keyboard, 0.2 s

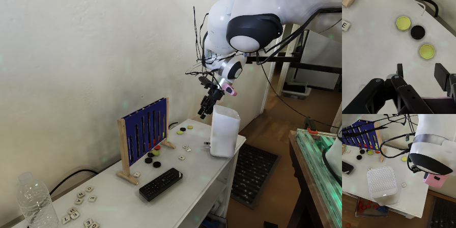R 162 420 908, -48 87 -6, -13 0 99, 49. Camera 515, 0 42 91, 100 0 0

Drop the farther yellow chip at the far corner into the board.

> d1 f13 w7 e3 j5 x1
